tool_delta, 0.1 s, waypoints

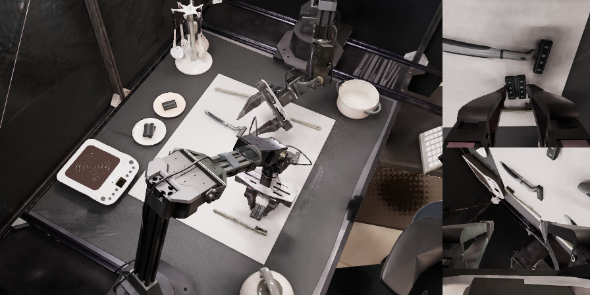R 67 895 677, -83 38 -41, 55 71 -44, 55. L 97 970 468, -11 98 -19, 87 -1 -50, 26. Camera 989, 0 83 56, 100 0 0

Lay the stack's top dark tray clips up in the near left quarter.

R500499500500500501501 L502501500500500500475
